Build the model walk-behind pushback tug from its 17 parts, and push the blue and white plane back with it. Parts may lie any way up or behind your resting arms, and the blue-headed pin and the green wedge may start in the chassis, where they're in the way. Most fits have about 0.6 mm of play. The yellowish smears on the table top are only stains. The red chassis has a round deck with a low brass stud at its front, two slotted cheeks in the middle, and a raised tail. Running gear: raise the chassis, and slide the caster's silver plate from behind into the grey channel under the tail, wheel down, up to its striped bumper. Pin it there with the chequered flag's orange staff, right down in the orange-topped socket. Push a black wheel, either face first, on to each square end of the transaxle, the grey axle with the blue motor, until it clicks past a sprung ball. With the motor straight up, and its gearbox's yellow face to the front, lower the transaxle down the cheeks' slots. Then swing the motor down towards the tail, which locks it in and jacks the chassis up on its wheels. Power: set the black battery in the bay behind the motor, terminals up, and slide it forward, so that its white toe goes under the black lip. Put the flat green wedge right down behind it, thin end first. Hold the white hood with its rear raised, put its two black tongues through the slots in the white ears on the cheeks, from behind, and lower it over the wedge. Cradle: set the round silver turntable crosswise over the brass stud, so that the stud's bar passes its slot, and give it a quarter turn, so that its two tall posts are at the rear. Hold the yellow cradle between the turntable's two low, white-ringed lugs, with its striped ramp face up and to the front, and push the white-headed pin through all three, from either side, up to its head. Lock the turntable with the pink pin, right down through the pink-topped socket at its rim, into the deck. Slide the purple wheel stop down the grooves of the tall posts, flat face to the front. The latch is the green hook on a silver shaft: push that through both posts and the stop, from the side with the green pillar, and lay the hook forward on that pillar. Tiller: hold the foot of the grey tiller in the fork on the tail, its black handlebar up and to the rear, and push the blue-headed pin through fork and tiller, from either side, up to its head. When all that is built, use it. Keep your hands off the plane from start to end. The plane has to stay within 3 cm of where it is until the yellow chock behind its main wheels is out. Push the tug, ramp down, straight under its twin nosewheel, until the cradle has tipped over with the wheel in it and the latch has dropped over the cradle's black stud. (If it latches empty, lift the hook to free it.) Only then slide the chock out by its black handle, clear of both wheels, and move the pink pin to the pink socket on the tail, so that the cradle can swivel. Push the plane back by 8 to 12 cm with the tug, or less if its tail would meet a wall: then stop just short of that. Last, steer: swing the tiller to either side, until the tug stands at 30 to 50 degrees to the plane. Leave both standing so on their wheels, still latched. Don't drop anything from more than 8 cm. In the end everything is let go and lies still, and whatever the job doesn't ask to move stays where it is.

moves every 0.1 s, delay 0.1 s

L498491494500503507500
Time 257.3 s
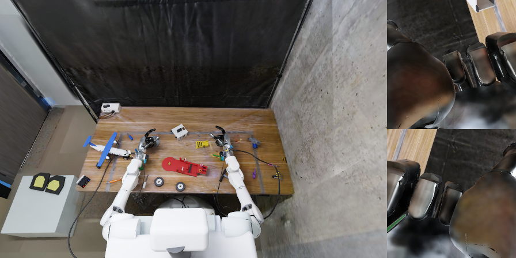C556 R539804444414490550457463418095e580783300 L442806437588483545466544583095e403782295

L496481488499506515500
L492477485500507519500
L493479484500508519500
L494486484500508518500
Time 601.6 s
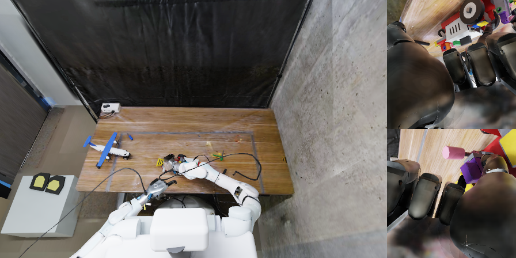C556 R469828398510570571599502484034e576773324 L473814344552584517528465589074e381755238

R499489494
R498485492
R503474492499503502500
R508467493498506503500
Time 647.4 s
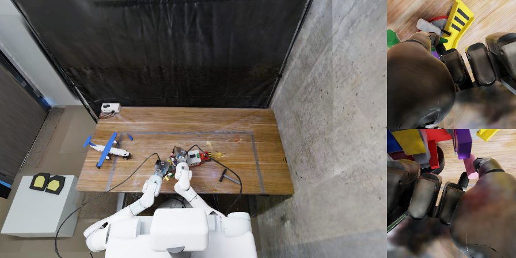C556 R468824408454586522457501409014e538791292 L463828380503599511490489599000e390778277

L502506492
L502505493
L502505493
L502505493
L501504494
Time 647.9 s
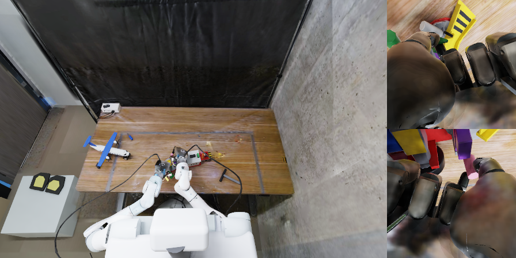C556 R468824408454586522457501409014e538791292 L463828379503599510490490599000e390778277

L501503496
L500502498
L500501499
hold
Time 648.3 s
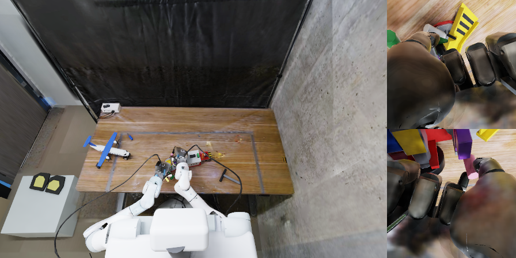C556 R468824408454586522457501410014e538791292 L463829378503600509490491599000e390777276

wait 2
R500500500500500500528
R500500500500500500528
R499500500500500500520
R498497500
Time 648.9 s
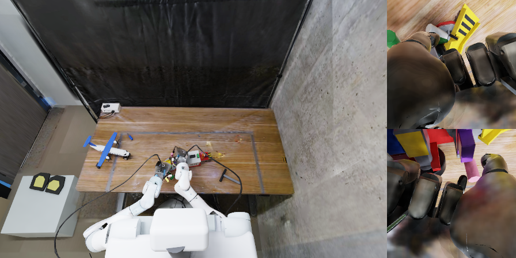C556 R468825408455586522457501410035e538791292 L463829378503600509490491599000e390777276

R499497500
R499497501
R499498501
R499498500
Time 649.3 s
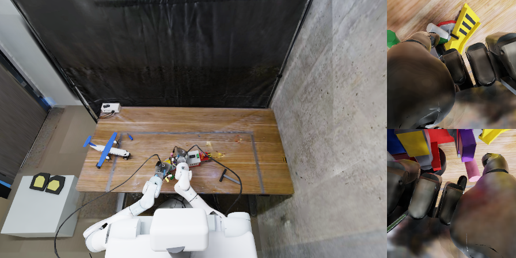C556 R468825408454586522457501410037e538791292 L463829378503600509490491599000e390777276

hold
R501496499
R503494499
R506489497
R508485496
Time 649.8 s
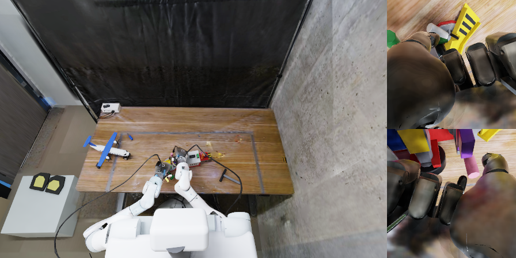C556 R468823408454586522457501410037e539791292 L463829378503600509490491599000e390777276

R514477491503500497500
R519472487506501495500
R521480481511501492500
R520492477514501489500
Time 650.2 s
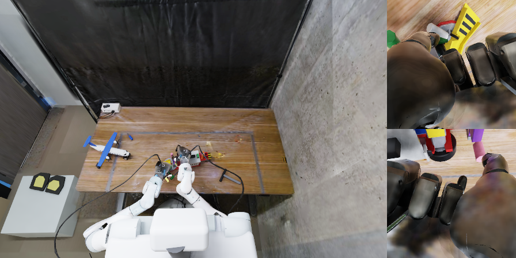C556 R475813405459586529456509411037e544792290 L463829378503600509490491599000e390777276

R520501471514500488500
R519502470514499488500
R519500468515499488500
R517500466515498489500
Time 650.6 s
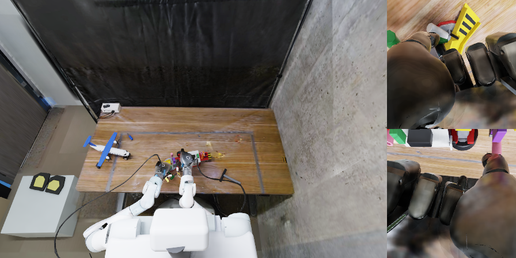C556 R484809396473583549459536417037e553794279 L463829378503600509490491599000e390777276

R513499462514496490500
R512498461514495491500
R507501473509496494500
R506503472507496495500
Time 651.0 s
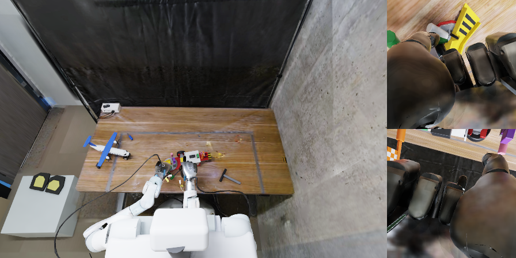C556 R489806384480573566468558425037e564792267 L463829378503600509490491599000e390777276

R506496468511495495500
R505499469509495495500
R504503471506495496500
R504500475507495497500
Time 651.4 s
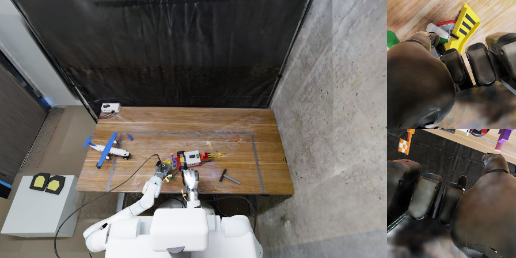C556 R491804374479564574476570433037e572789260 L463829378503600509490491599000e390777276

R503501477506495497500
R503502481504496498500
R502501484503497498500
R502501487503498498500
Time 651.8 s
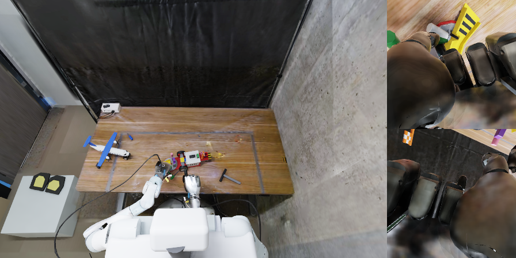C556 R493803366477558578481576438037e579785256 L463829378503600509490491599000e390777276

R501501493
R500506498501498500500
R499509501502498500500
R501509503502498499500
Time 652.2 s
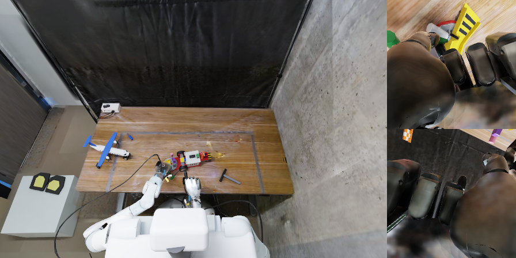C556 R493803364475555579483578440037e580784256 L463829378503600509490491599000e390777276

R501508503503498498500
R501507503503498499500
R501506502
R501503502
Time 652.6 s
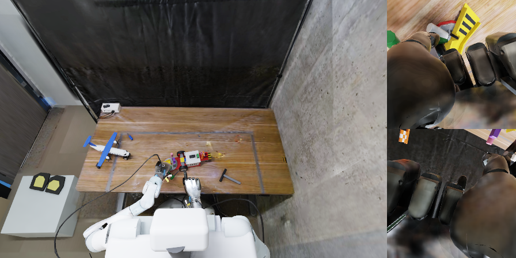C556 R492806364473553580485580442037e581784257 L463829378503600509490491599000e390777276

R501501502
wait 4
L501485500
L501469501
L511454507496501498500
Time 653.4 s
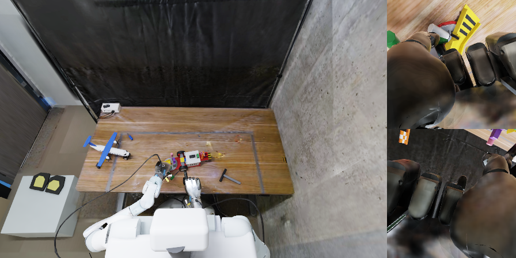C556 R493806365473553581486580442037e581784257 L463827377503600508491493599000e390777278

L519450511491503496500
L529454518488505494500
L531460523487506494500
L531474523487505494500
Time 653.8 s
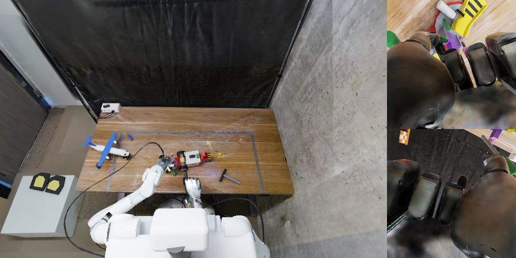C556 R493806365473553581486580442037e581784257 L472813378508599489496511599000e393777292

L526482522490504495500
L520491516492503497500e506484540
L514498512494502498500e498481532
L509504510495502499500
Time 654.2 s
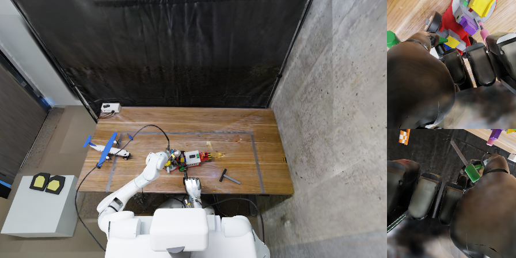C556 R493806365473553581486580442037e581784257 L482808384514595473503526596000e399775308

L508506507495502499500
L508505505496502499500e500489515
L508504504497501499500e496487515
L504504506498501500500
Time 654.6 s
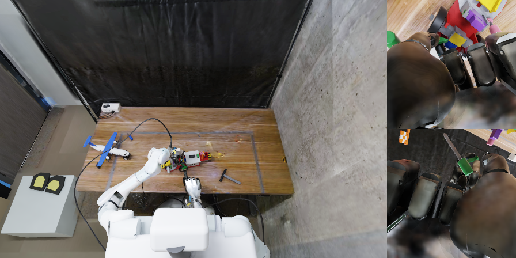C556 R493806365473553581486580442037e581784257 L485810385516593467507533594000e399771315

L504504505498501500500
L506505503497501499500
L507504502497501499500e497488512
L504502502e495488511
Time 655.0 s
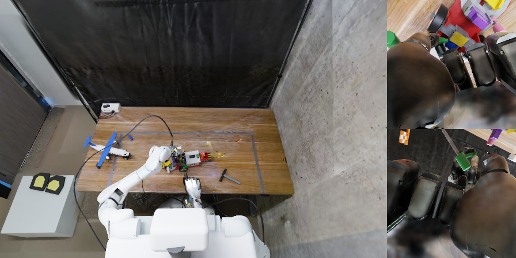C556 R493806365473553581486580442037e581784257 L487812386517591463509537593000e399769318

L497499504
hold
hold
hold
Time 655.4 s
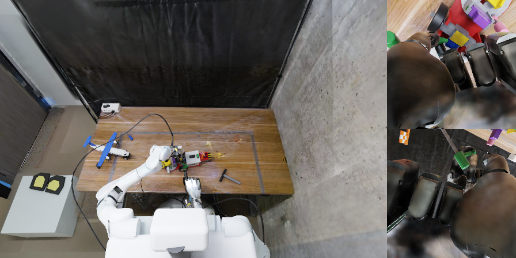C556 R493806365473553581486580442037e581784257 L487812387516591462508537593000e398767320

hold
hold
hold
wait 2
R502493510499500500490
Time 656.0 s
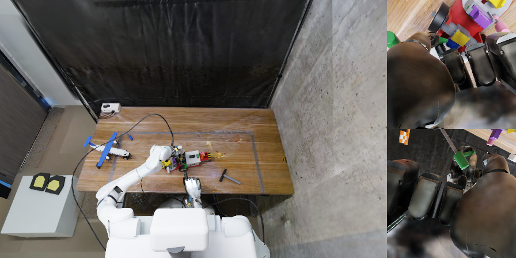C556 R493806365473553581486580442037e581784258 L487812387516591462509537593000e398766320

R504487521498500500490
R503485525
R501491521
R499497513
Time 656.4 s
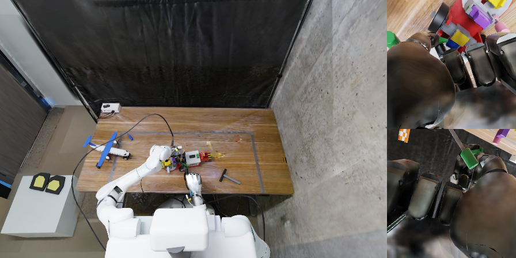C556 R493804371473555579486579441029e582785261 L487812387516591462508537593000e398766320

R499501509
R498503507
R498504507
R497503507
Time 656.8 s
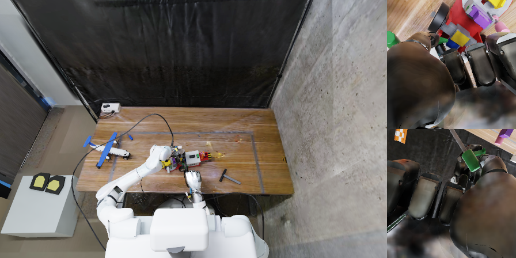C556 R493805375473555579486579441029e581786263 L487812387516591462508537593000e398766320

R498503507
R498503507
R498502506
R499500503
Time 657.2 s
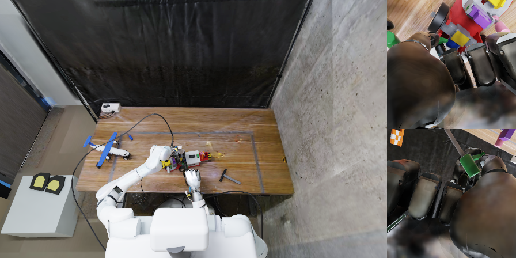C556 R492806377473555579486579441029e580787265 L487812387516591462508537593000e398766320

hold
hold
hold
R500499500500500501471
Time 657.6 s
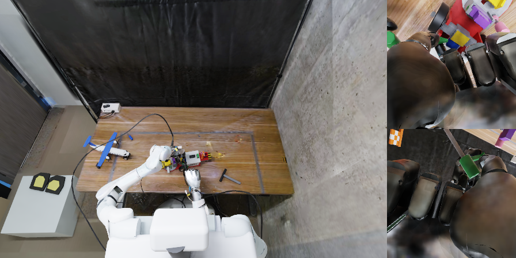C556 R492806378473554580486579441029e579787265 L487812387516591462508537593000e398766320

R500499500500500500471
R500499500500500500489
R500500500500500500489
R500500500500500500489
